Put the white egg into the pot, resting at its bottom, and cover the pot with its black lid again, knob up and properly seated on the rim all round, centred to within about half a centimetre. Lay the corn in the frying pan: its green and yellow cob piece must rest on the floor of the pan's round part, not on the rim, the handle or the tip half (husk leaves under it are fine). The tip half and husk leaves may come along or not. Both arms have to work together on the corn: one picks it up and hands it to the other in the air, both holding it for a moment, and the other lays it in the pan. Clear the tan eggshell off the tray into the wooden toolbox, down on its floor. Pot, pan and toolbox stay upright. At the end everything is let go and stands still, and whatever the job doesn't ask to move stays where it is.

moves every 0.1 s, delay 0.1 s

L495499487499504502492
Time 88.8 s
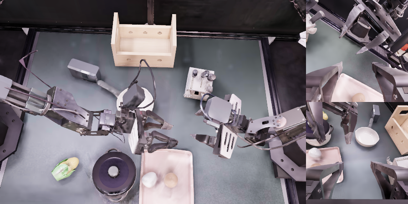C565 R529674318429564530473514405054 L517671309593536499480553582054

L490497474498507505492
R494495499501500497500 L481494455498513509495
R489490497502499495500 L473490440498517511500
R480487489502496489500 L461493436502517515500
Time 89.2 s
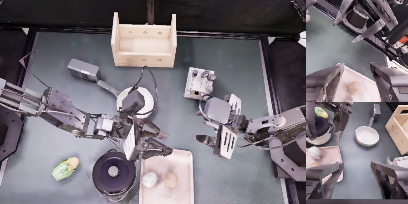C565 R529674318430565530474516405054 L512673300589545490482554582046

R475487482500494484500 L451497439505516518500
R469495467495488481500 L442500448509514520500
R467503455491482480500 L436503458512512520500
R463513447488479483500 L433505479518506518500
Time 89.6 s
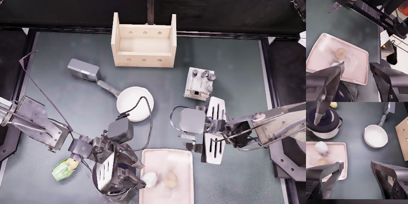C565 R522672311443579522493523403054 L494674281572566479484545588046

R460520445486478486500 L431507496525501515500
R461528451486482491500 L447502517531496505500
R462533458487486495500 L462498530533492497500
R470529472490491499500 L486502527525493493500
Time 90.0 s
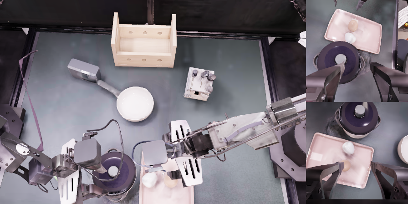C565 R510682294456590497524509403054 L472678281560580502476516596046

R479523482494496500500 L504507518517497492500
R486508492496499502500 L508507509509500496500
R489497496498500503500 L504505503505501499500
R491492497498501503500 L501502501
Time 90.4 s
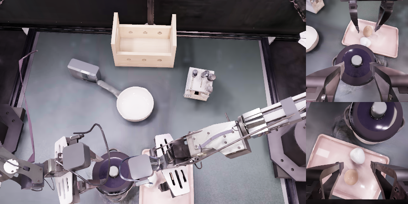C565 R506692288460591489530502405054 L471679288565574518472501596046

R492491498499501503500
R492491498499501503500
R492490498499500503500
R494492498
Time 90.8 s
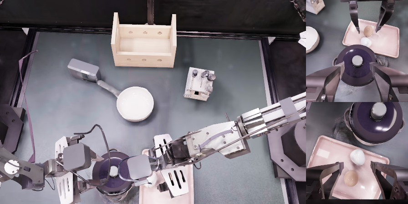C565 R505692288459591489530502405054 L471680288565573519472500596046

R496494499
R498496500
R499497500
R499497500
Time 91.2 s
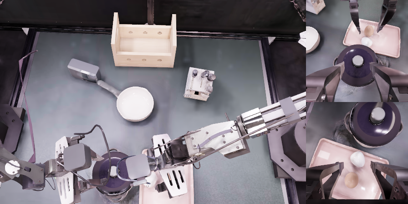C565 R504691288458590488530502404054 L471680288565573520471499596046

R499497500
R500498501
hold
hold
hold
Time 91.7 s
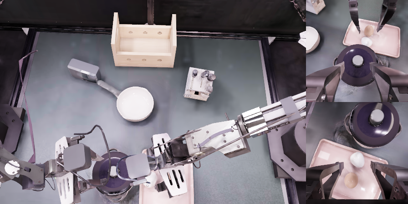C565 R503690288457590488530502405054 L471680288565573520472499596046

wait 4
R500513498 L505512501
R500525498500500498500 L509523502500500501500
R499532498 L511524502
R498532498 L512520505
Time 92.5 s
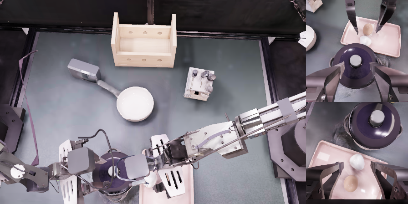C565 R502693287456589488529502404054 L473684287565574519472500596046

R497527498501500499500 L510514505500500499500
R496523498 L510508503
R497518498 L506503503
R500516499 L503502503
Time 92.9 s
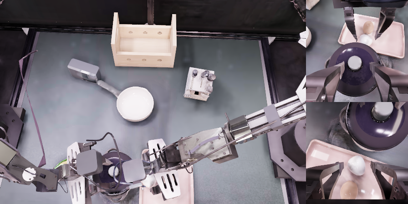C565 R500700287457589489529502404054 L476689288566573519473500596046

R501511499 L501502504
R501508499 L501502505
R502506499 L501502505
R502506499 L501502505
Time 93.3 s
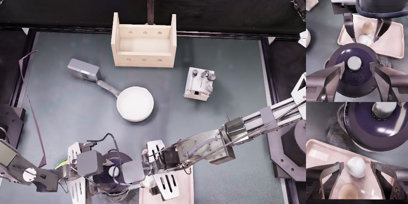C565 R500702287457589489529502404054 L476689287566573518473500596046

R502506499 L500502505500498501467
R502505499 L501502505500499501467
R502504499500500499476 L500502505500498501480
R502502499500500499476 L499503503501499501489
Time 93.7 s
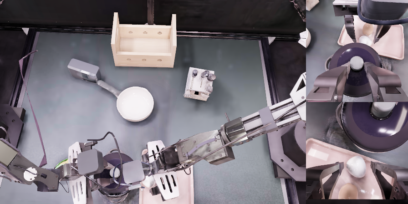C565 R500703287457590489529502404048 L476689288566573518472501596024

R501501499500500499487 L499502502501500501489
R501501499500500499492 L499502503501500501490
R501502499500500499492 L499502503
R501501499500500500492 L499502502
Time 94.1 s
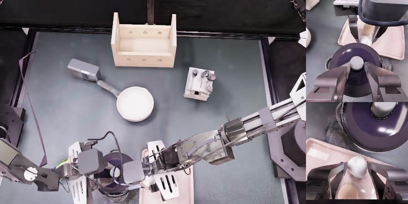C565 R500703287457590489529502404038 L476689288566573519472501596024

L499502502
L499502502
L499502502
L499502502
L499502502
L499502503
L499502502
L499502502
R499488500 L499502502
R496476500500500501490 L499502502
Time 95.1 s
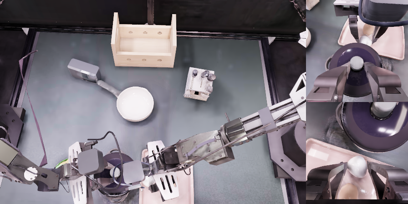C565 R500703287457590489529502404038 L476689288566573519472501596024

R507461505500501500490 L501492501499500498490
R515448510500503499490 L502483499498500496490
R507445512500505498490 L494470496496501493490
R496449512501506497490 L485460493494502491490
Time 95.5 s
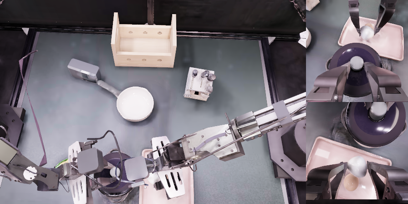C565 R505693288461592490528501404038 L477687288567572518472502596024

R469465509501507497490 L460465489495506493490
R449479507501507498490 L438474486497510496490
R437499504501507498490 L425488486499513499490
R434510502501506499490 L421499487501515501490
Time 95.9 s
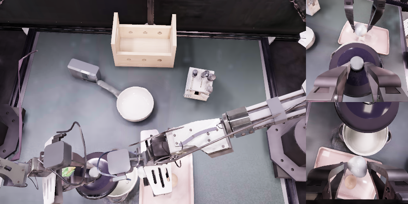C565 R495685289466594493522501402038 L462677284573568509479509597024

R445517502501505501490 L428507481504520504490
R457520503501504502490 L435512473507523506490
R476521504500502501490 L460510468506520505490
R489522504 L481506466505515504490
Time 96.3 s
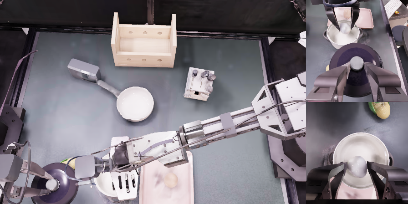C565 R480695287469595496517502402038 L438678276570571495503504600024

R494515505 L495502480503508502490
R495512506 L499499487501504500490
R495506506 L500498493
R494500506500501502490 L500497494
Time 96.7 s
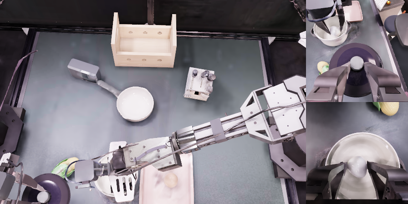C565 R478702287468595496517502402038 L435680271567573492511500599024

R494497506 L500496495
R495496507 L500497495
R496496506 L500498496
R496497507 L500499498
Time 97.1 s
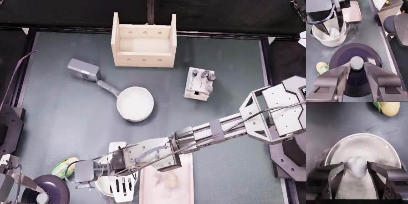C565 R477703287467594496517502402038 L435680270568573491512500599024

R496497507
R497497506
R497497506
R497497505
R498497504
R499497503
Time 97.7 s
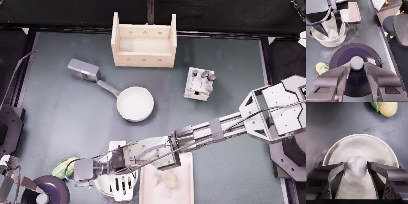C565 R477703288467594496516502401038 L435679270568573491513500599024

R499497499
R500497495
R500498495
R500497496
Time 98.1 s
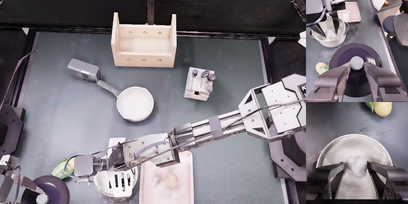C565 R477703290467594497515502401038 L435679270568573491513500599024

R500498496
R500497496
R500498496
R500499497
hold
L500500500500500500494
R499499501
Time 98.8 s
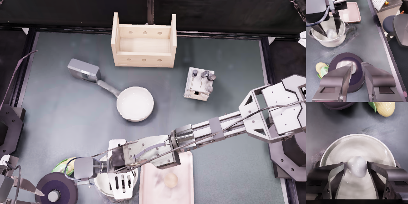C565 R477703289467594497516502401038 L435679270568573491513500599014

hold
R500500500
R500500500
hold
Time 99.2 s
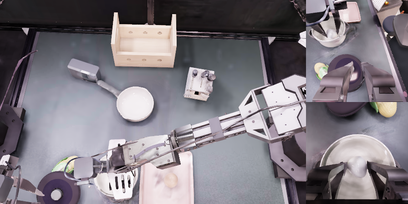C565 R477703289467594496516502401038 L435679270568573491513500599013

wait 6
R500499500500500500516 L503502504507501503532
R500498500500500500516 L507504507514501506532
R500498500500500500511 L509509513523504514520
R500498500 L507512516528506521500
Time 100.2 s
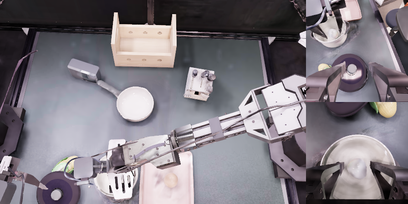C565 R477703289466594496516502401052 L436680271564577498517489598043

R498487500 L502515512525510527500
R497475501500500501500 L497516506520512530500
R498460501 L496517500512511526500
R500450502499499502500 L496518499506509520500
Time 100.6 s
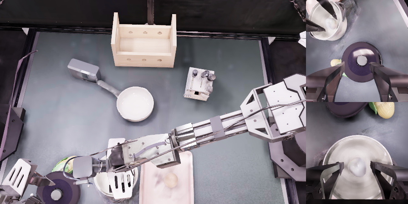C565 R477699289467594497516502401053 L436686275539591517540467586045

R522455503496489501500 L498511498501504511500
R542462505494480501500 L500504499500500505500
R557476506492476502500
R563488507490476504500
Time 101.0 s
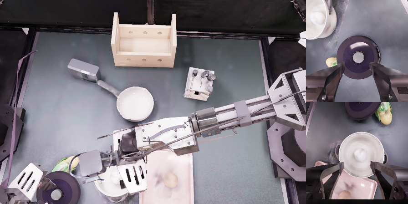C565 R486684289466593486534499406053 L434689275527595519549470582045

R566499506491478507500
R566506506492481509500
R562516505494485510500
R558525504496488510500
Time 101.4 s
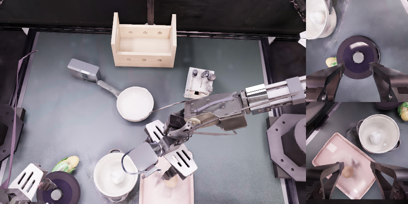C565 R507681291463587468562498421053 L434689275526595519549470582045

R539532501498493505500
R522535498499498501500
R511527499
R508520500499501497500
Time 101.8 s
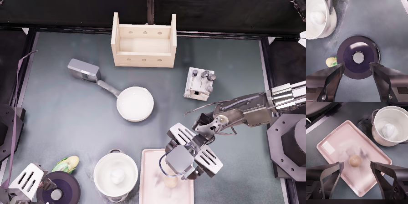C565 R518688292457582463569504428053 L434689275526595519549470582045

R507515499499500496500
R506513499499500496500
R506513500500500495500
R507513500500500495500
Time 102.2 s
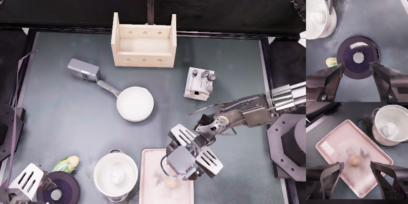C565 R518689291456582463569504428053 L434689275526595519549470582045

R505510500500500496500
R503506500
R502503500
hold
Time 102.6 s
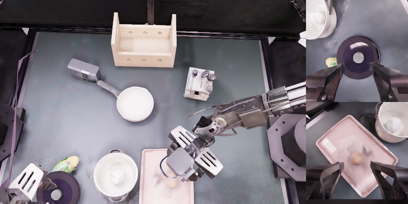C565 R520692291459583462569502428053 L434689275526595519549470582045

hold
hold
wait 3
R499511497 L500512503501500500500
R499523495500500499500 L501523505502500500500
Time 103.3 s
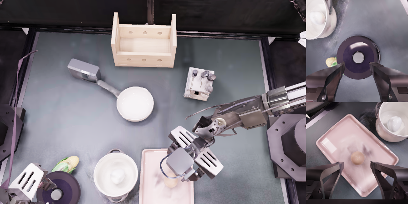C565 R520693291460583463569501428053 L435689275527595518549470582045

R495526493 L501528507503499500500
R492523491499500501500 L500527507503499501500
R492518491 L500521505
R492514493 L500516504502500500500
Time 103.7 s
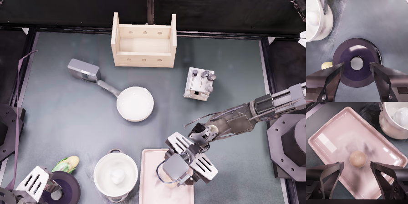C565 R519701290460584463569500427053 L436696275528594519549469582045

R494510494 L499511504
R495507495 L498507505
R495502496 L496506505
R495499497 L496506505
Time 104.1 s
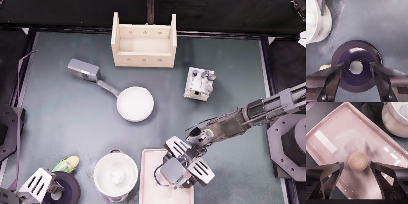C565 R518706289460584463568500427053 L437698275529594519549469581045

R496497497 L496506505
R496496498 L496505505
R496496498 L497503503501499500467
R496496498 L498502502501499500467
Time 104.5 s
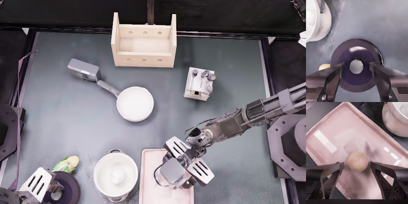C565 R518706289460584463568500427053 L437698276528594520548468582039

R496496498500499502475 L498502500501500500480
R497497498500499502475 L499501500500501500489
R498497499500500501486 L499501500500501501489
R498497499500500501490 L500501500500500500489
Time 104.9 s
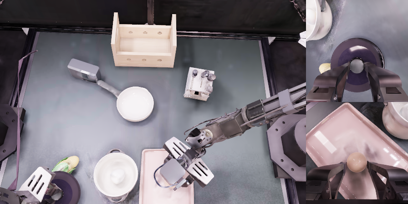C565 R517706288460583462569501428039 L437699276528594520548468582025

R499498500500500501490
R499498500500500501490
R499498500
hold
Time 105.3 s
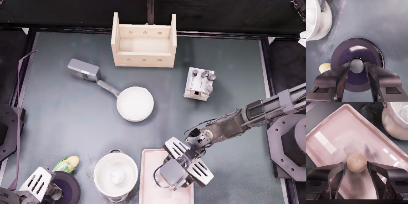C565 R517706288459583462569501427039 L437699276528594520548468582025

hold
hold
hold
R499488501 L501493498498500499490
R497475501500501501490 L503485495495500496490
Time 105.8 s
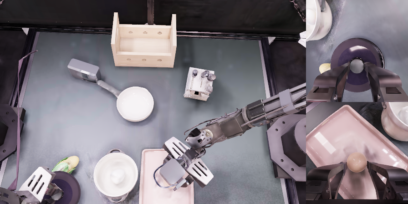C565 R517705288459583462569502427039 L437699276528594520548468582025

R490460511500506499490 L510470491491499493490
R483452521501511496490 L517459489487499491490
R473460542503522491490 L536455494483495492490
R466470559504530488490 L554453500479491493490
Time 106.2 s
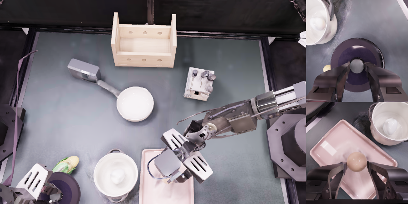C565 R513692291458584466560498420039 L439691274533594512546473585025

R462480571505535488490 L567461512480488494490
R463486575505537489490 L571469519482488494490
R466490578506539491490 L568477526485489494490
R469492580506539492490 L564482530488490494490
